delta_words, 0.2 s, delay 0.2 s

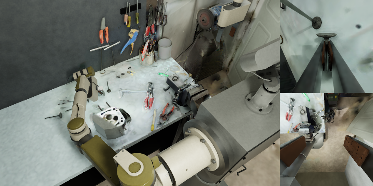R 436 651 886, 1 100 -3, 87 1 48, 84. L -263 1045 822, 20 91 36, 11 34 -93, 5. Camera 1069, 0 78 62, 100 0 0

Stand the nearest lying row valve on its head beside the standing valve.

R right 0 L right 5 up 5 near 14 tipaway 3 ccw 19 tipright 25 close 4
